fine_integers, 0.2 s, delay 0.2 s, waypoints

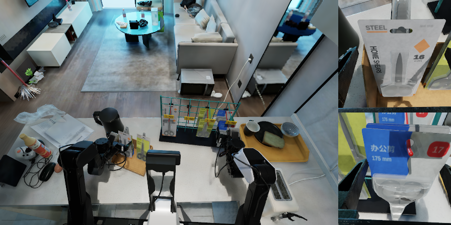R 464 -316 273, 98 -5 -19, -6 -100 0, 83. L 421 267 181, 86 -28 -43, -31 -95 0, 100. Camera -43 -19 1051, 62 2 -79, 6 -100 1
46442,-31595,27332,23904,-653,19820,8349,42093,26654,18148,24945,-4021,15747,9973

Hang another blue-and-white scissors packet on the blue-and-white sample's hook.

47840,-31515,27132,23947,-706,19809,4264,42715,26289,17748,24977,-4012,15774,10057
